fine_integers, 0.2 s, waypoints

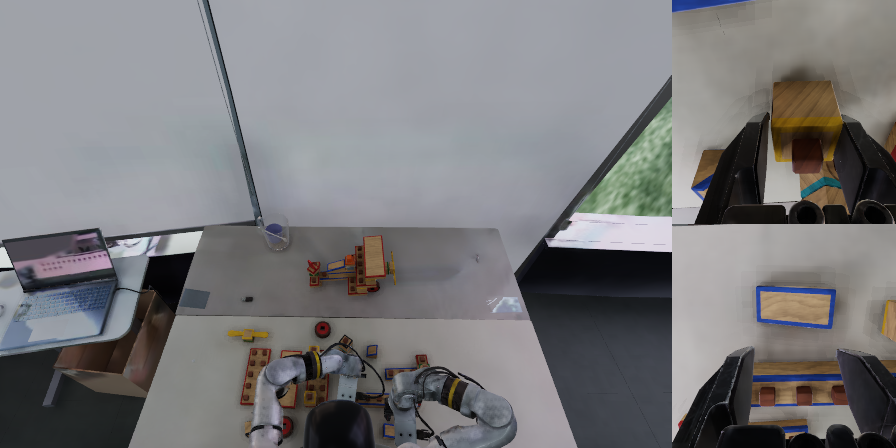R 140 -152 88, -13 1 -99, 8 100 0, 45. L 283 -37 20, 26 -5 -96, 19 98 0, 31. Camera -67 -1 1086, 65 -1 -76, -3 -100 -2
13993,-15176,8811,-1267,-30122,-75,4480,28305,-3722,1998,2758,28596,-309,3133

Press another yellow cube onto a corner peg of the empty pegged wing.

14002,-15187,8819,-1274,-30129,-74,4566,28358,-3045,3070,2775,28606,-240,0
